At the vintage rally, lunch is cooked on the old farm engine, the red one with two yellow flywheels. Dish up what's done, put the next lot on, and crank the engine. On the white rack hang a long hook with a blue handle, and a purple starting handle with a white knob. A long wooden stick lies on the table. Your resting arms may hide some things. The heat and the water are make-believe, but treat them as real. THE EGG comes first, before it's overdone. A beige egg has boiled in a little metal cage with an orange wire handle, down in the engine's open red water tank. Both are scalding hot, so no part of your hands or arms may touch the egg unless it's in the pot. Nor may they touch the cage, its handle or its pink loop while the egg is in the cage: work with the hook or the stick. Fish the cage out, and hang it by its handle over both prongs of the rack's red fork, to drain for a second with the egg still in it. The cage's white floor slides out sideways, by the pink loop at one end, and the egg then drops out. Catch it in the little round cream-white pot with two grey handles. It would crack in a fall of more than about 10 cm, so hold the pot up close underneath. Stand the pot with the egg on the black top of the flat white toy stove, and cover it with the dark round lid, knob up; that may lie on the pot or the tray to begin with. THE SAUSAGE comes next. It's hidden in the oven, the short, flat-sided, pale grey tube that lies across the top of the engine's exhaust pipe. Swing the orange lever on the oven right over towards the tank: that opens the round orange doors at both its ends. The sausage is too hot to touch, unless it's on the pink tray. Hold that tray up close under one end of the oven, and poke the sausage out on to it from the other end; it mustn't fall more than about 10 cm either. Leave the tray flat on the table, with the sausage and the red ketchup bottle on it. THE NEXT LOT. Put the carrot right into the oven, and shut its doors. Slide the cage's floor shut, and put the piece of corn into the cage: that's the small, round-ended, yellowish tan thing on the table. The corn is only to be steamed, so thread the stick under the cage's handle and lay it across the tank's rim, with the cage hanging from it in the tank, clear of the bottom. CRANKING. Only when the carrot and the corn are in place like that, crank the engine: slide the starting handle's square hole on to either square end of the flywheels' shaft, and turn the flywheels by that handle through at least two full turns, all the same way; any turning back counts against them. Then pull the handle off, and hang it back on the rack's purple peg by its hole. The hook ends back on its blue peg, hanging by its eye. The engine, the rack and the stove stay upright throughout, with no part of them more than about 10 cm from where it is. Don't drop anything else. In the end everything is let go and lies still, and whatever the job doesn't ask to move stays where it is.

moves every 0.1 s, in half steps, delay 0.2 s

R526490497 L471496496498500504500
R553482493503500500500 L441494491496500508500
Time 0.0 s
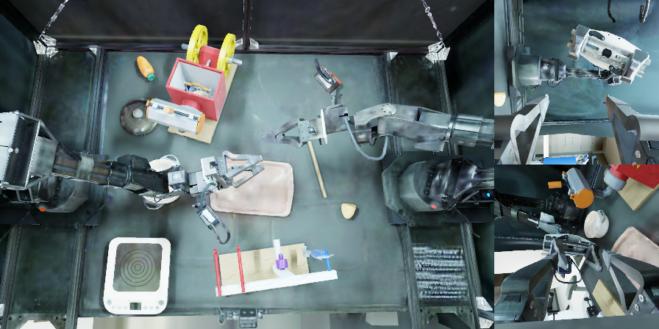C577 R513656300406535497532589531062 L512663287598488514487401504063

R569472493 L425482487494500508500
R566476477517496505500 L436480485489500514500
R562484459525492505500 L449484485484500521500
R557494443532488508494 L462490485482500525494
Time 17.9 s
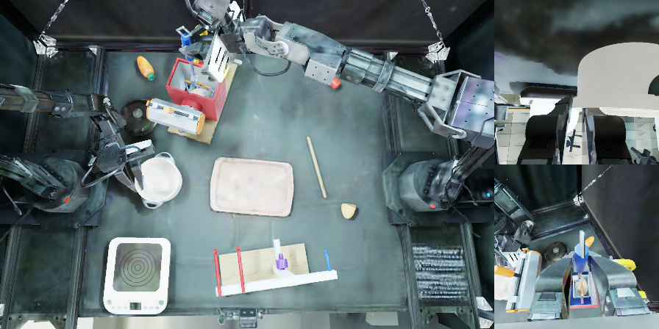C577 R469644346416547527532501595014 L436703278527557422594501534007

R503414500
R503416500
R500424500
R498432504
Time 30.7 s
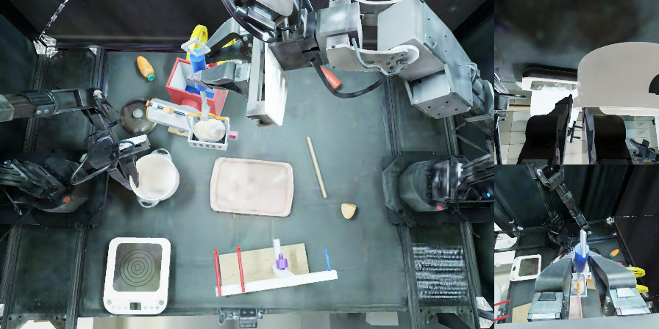C577 R482590299411545510510499599015 L436694278527557422594501534007

R501544422501490494490
R503544418501488494490
R503546418502488493490
R502548421502488493490
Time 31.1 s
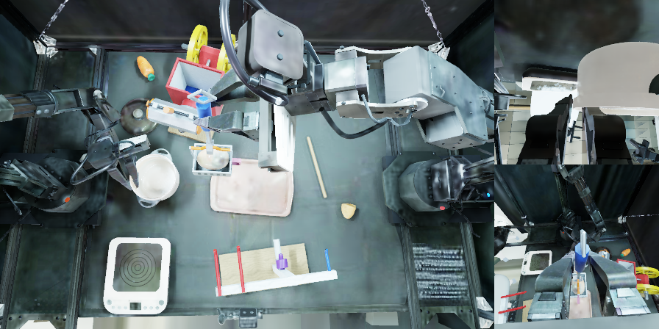C577 R484593286411545504505500600015 L436694278527557422594501534007

R502548421501488494490
R501552416501488494490
R501550422502490493490
R502548423503490495490
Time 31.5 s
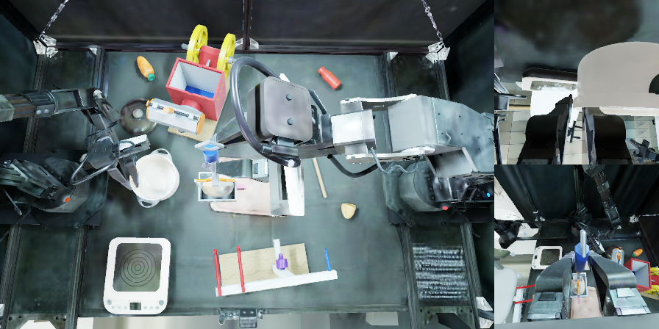C577 R486597273411545498498500600015 L436694278527557422594501534007

R501546435503490495490
R500542443503492495490
R497538458503494495490
R497536464503494495490
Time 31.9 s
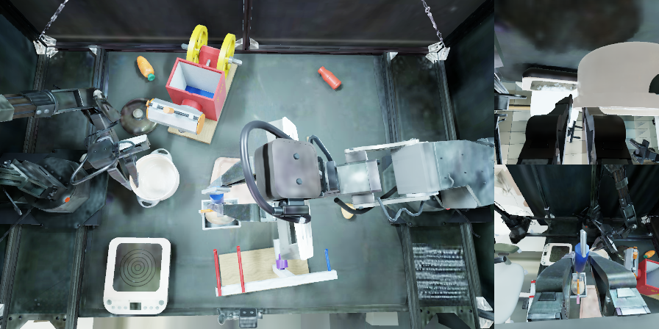C577 R488600262411545494493500600015 L436694278527557422594501534007

R498534468503494495490
R498534468502496493490
R498532468502496493490
R496532473503496495490
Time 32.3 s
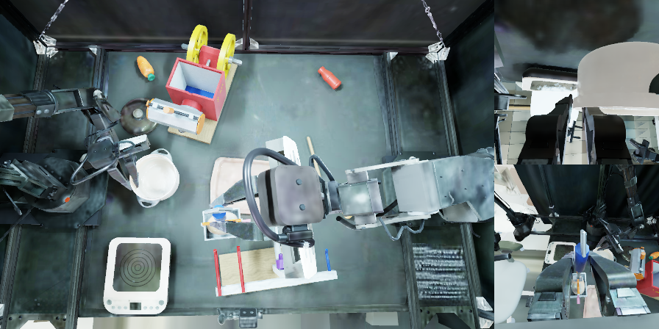C577 R489602257411545492491500600015 L436694278527557422594501534007

R495534475503496495490
R496536473503496495490
R498534476503496495490
R496530480503496495490
